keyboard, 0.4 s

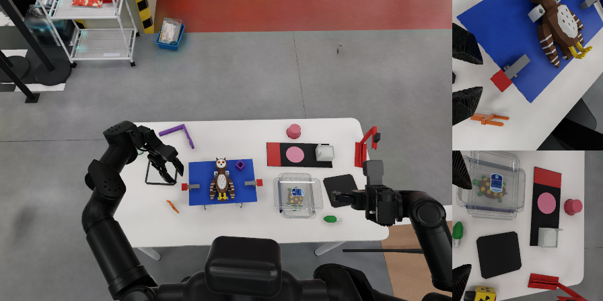R 431 1017 356, -1 87 48, 100 0 3, 95. L -193 1165 466, 39 87 -32, -62 -2 -79, 33. Camera 1280, 0 89 45, 100 -1 0

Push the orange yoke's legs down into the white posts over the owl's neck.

L> a39 f10 s21 e4 x1
